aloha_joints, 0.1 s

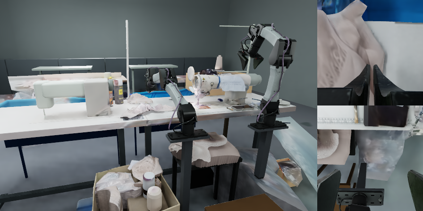R joints -11 85 111 -87 -5 -11, 275 -293 317, 49 0 -87, 3 -100 1, 86. L joints 5 155 138 -8 4 2, 716 296 89, 91 0 -41, 0 -100 1, 4. Camera -827 626 438, 92 -25 -29, -26 -97 0
[0.079, 2.701, 2.408, -0.134, 0.076, 0.032, 0.04, -0.191, 1.481, 1.930, -1.516, -0.095, -0.195, 0.99]

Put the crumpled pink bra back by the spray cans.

[0.079, 2.707, 2.411, -0.153, 0.075, 0.031, 0.05, -0.191, 1.481, 1.930, -1.516, -0.095, -0.195, 1.00]
